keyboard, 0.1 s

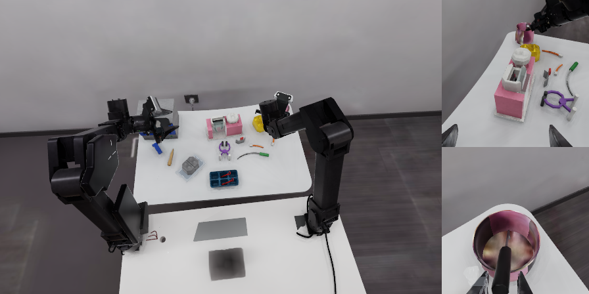R 233 846 601, 35 57 75, 91 -2 -41, 22. L -188 726 488, 85 35 39, 42 0 -91, 67. Camera 931, -1 89 46, 100 2 0

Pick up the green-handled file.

R> f2 s1
